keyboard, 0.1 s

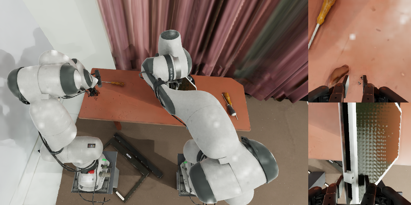R 84 811 515, 6 100 -2, 100 -6 1, 41. L -397 1116 663, 11 99 5, 29 2 -96, 29. Camera 1171, 1 88 47, 100 -2 0

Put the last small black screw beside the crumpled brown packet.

R> a9 f7 l1 x39 L> a2 r14 w5 z25
